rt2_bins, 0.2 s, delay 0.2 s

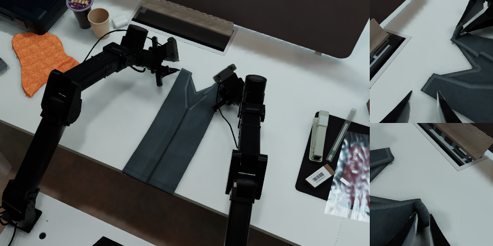R 650 -39 20, 55 66 -50, 82 -53 21, 16. L 634 132 54, 54 -63 -56, -83 -51 -22, 32. Camera -189 -271 1253, 46 21 -87, 42 -91 1

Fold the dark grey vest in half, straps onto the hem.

0 128 128 128 128 128 128 255 132 125 122 127 127 128 162
